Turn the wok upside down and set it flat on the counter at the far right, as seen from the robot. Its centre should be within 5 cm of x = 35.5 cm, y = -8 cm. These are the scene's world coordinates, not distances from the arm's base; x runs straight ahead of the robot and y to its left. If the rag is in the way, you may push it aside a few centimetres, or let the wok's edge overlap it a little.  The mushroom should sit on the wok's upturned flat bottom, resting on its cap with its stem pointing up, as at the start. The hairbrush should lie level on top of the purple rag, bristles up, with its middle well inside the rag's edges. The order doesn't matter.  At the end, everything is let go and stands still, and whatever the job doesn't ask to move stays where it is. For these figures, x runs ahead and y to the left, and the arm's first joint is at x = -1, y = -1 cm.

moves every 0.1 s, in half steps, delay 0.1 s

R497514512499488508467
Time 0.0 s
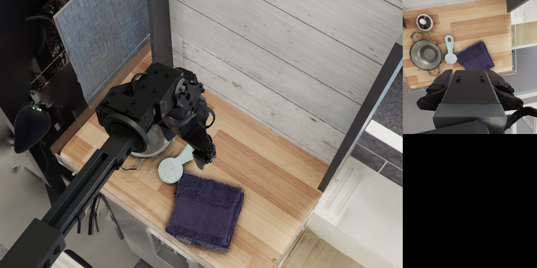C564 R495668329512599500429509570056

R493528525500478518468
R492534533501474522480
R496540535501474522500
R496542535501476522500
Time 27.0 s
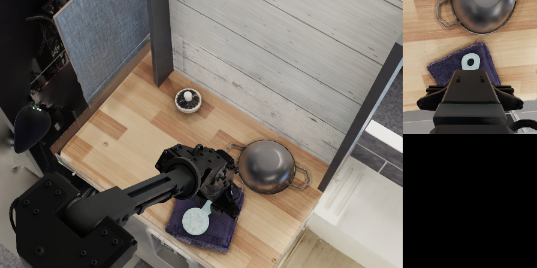C564 R503709323503600501425501566021

R497510494498502502517
R499506494498502502515
R499506494
R497506494
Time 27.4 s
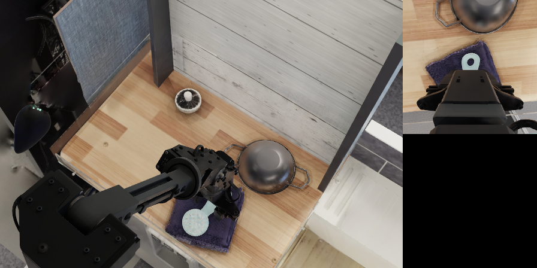C564 R503710323502600501425501566038

R500506496
R499506494
R499506494
R500506496
R500506496
R500506496
R500506496
R497506494
R500504496
R500504496
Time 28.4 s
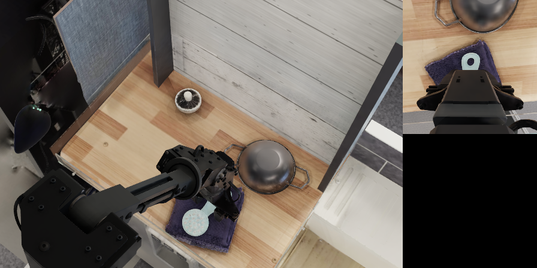C564 R503710322502600500425501566038

R500504496
R500502496
R500504496
R500504496
R500504496
R500502496
R500504496
R500504498
R500502498
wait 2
R500490498
R500480498
R501442506504498498500
R499412510506496497500
R499424544517484490500
R492456571524474485500
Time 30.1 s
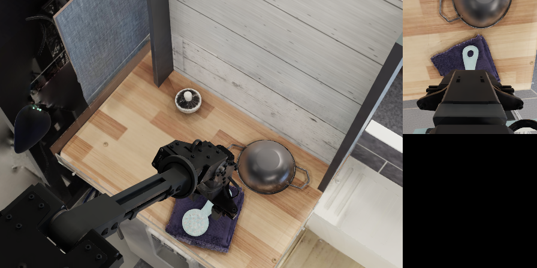C564 R502700324502600503422500563038

R483480580525470487500
R482482585526470485500
R489486560517480490500
R487490558515480492500
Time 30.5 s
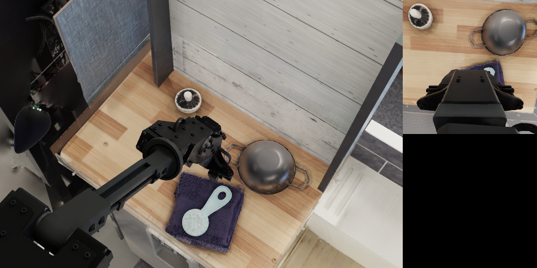C564 R499696337508598518413498549038

R486490572519476490500
R486494566517478492500
R481502565515480492500
R482502573517480492500
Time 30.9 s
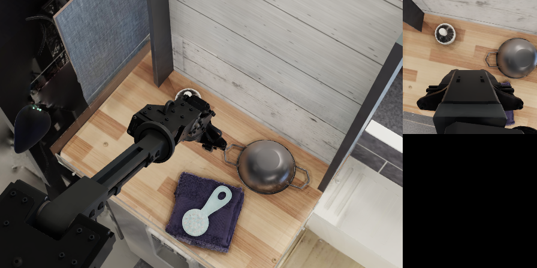C564 R497696347510595529408498538038

R480502575515478492500
R487502546509486495500
R488504538507490495500
R489504542509490495500
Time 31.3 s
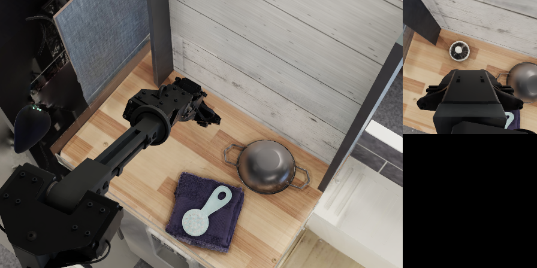C564 R495697357510593536404499529038

R489502544509490495500
R490502535508492497500
R489502529508492497500
R493500527506492497500
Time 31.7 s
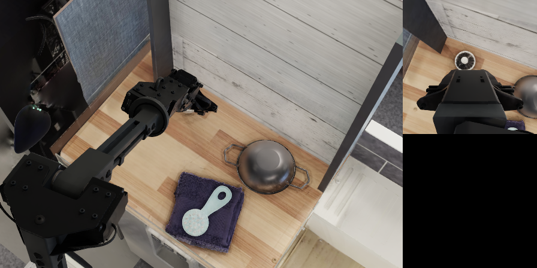C564 R493698363510591541403500524038

R493498525506494497500
R493498525506494497500
R493498523506494497500
R493498525506494497500
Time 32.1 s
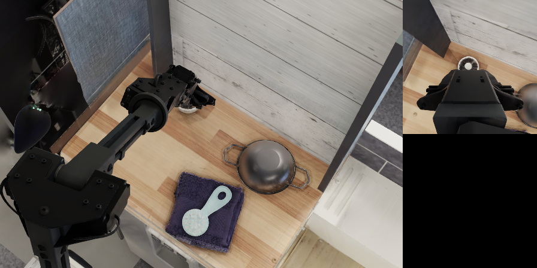C564 R492699365510590542402500521038

R494498519506496497500
R495496513
R497496508
R497496506
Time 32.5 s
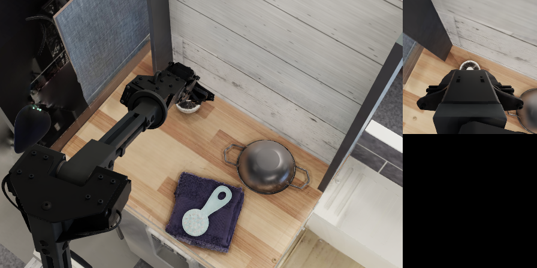C564 R492699367510589544402501520038

R497496508
R497496506
R497496506
R497496508
R497496508
R497494506
R497496508
R497496508
R497494506
R497494508
R497496508
R497496506
R497494508
R497496508
R497496506
R497494506
R497496508
R497496508
R497494506
R497494506
R497498506
R500514518
R501534526
R501540526
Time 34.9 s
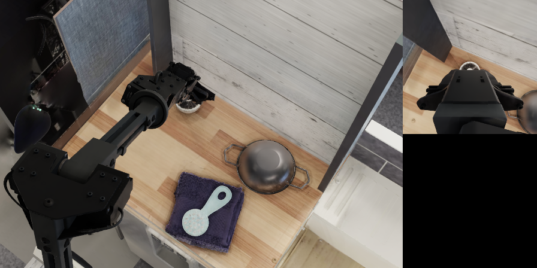C564 R493702368510589545402501520038

R499534522
R498520520
R496514517
R497502512502498498462
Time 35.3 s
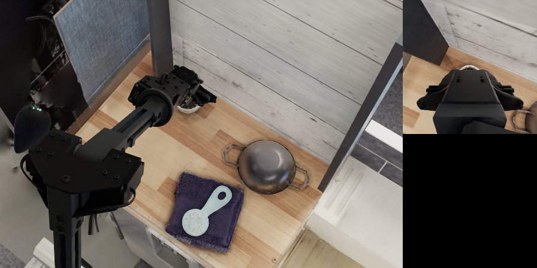C564 R493707371510589544402501520038

R497496510502498498462
R497498508502498498476
R495502505502498500487
R495500505502498500487
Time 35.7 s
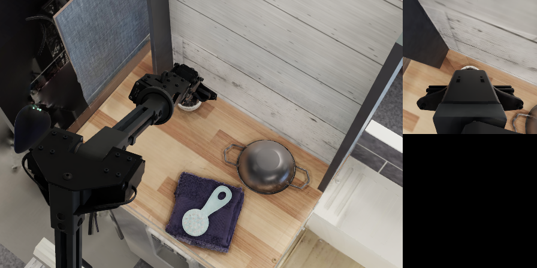C564 R494707372510589545402501520014

R495500505500498500487
R494482499
R493464491
R492430483
R489406473
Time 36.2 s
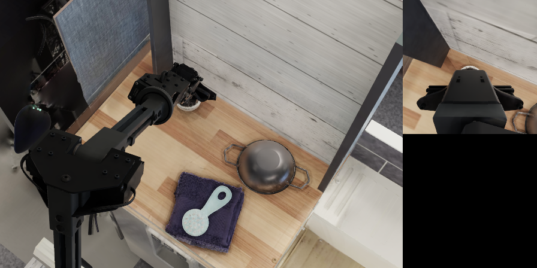C564 R492700369508589544402499520013

R496430484
R497470494
R500494496
R498500496
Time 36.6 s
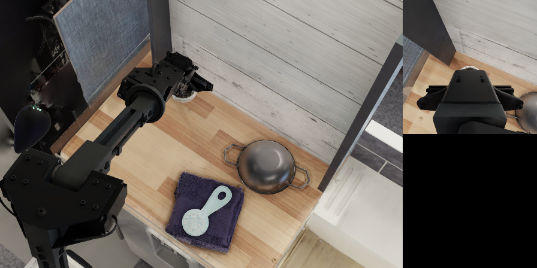C564 R491694368509588546402500519013

hold
hold
hold
hold
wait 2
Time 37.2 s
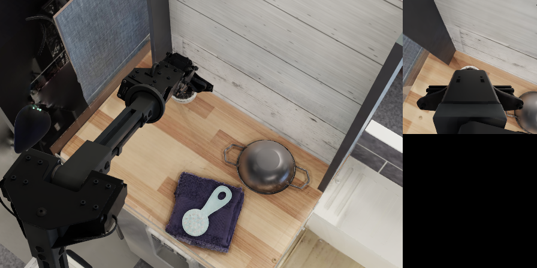C564 R492694368509589545402500519013

hold
R524496481
R548496462
R559496455
R565496454502508502490
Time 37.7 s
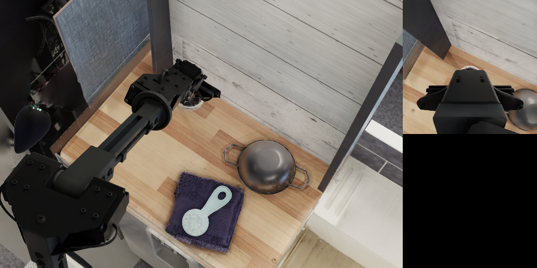C564 R499694362510589544401502517013

R561496455
R557496457
R561496455
R563496452
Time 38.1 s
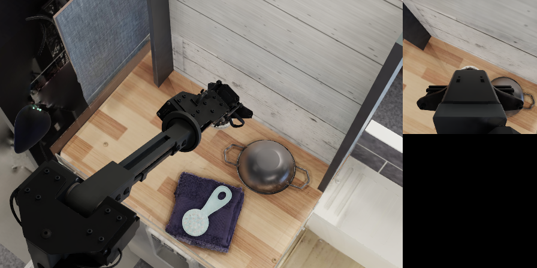C564 R509694354510589544401502517013

R561496455
R559498455
R556500459
R552496466
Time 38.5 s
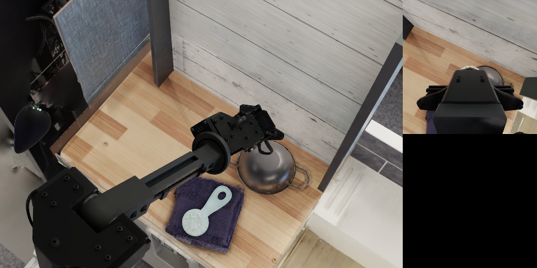C564 R520694344510590543402502518013

R539500475
R529508489
R518516496
R516520498
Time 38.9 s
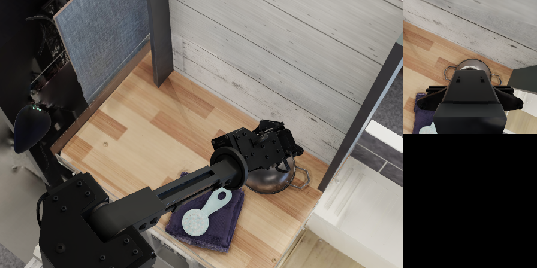C564 R524694341509589544402502517013

R514522496
R516518496
R512512499
R510514501
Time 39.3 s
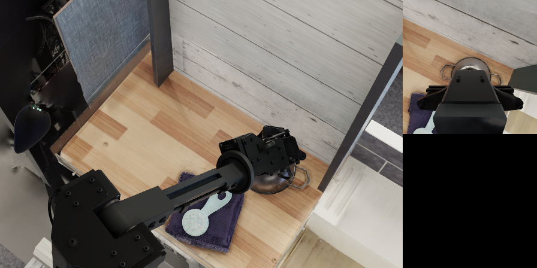C564 R525697341509589544402502517013

R508518501
R506518501
R506512499
R504510500
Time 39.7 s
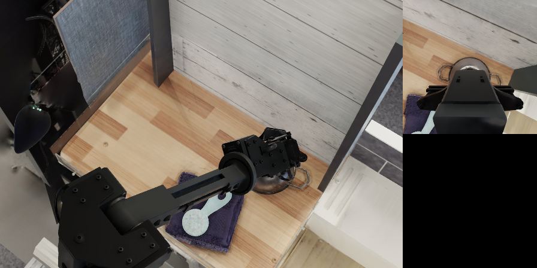C564 R525698341509589544402502517013

R504506500
R506506499
R506506499
R506506499
R506504499
R506506499
R506506499
R506506499
R506506499
R506506499
R504504502
R504504500
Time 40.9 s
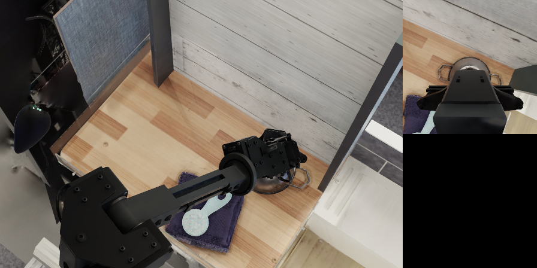C564 R526699341510589545402502518013

R504502500
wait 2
R502500500500500498527
R502502500500500500527
R500502500500500500521
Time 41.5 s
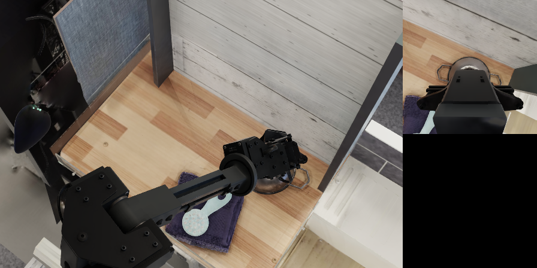C564 R526699341510589545402502518037

hold
hold
hold
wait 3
R500490500500500500517
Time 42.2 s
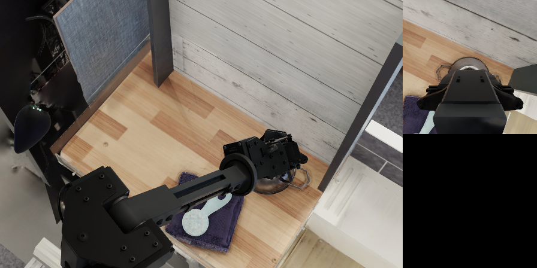C564 R526699341510589545402502518039

R500480500500500500517
R500454498500500500509
R500430498
R494406485
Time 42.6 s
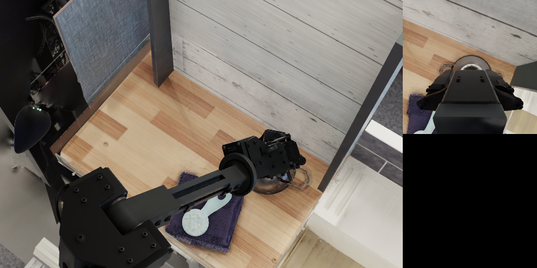C564 R524693340507590543402499520055

R487396473503498494500
R492428479503498494500
R499466492
R500490496
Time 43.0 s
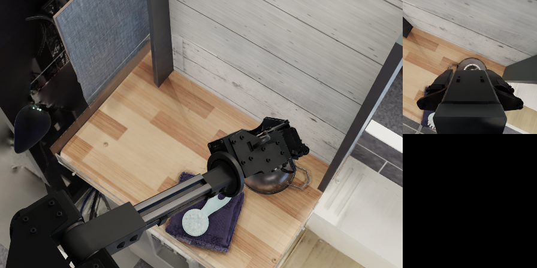C564 R523682337510588546402501519055

R500494496
R500496498
R500494498
R500494496
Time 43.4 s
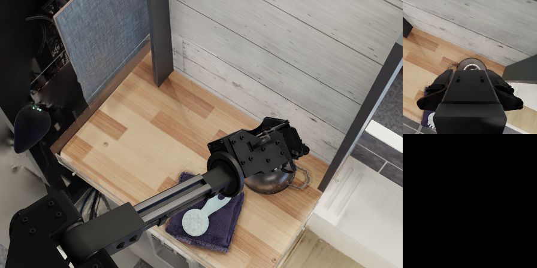C564 R523682337510588546402501519055

R498496498
R500496496
R500494496
R500494498
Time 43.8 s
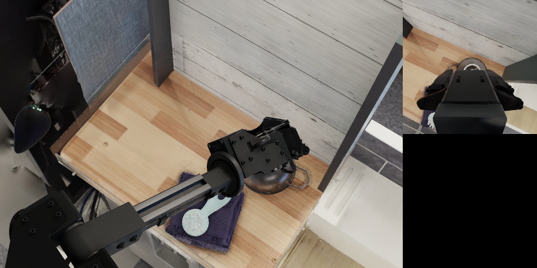C564 R523682337510588546402501519055

R500496498
R500494498
R498496496
R500494498
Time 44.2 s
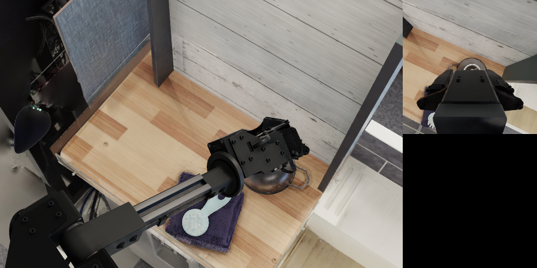C564 R523682337510588546402501519055

R500494496
R500496496
R500494498
R500494498
R500496498
R500496496
R500494498
R500494498
R500494496
R498496496
R500494496
R500494498
R500494498
R500494498
R500496498
R500494498
R500494498
R500496498
R500494498
R498496496
done
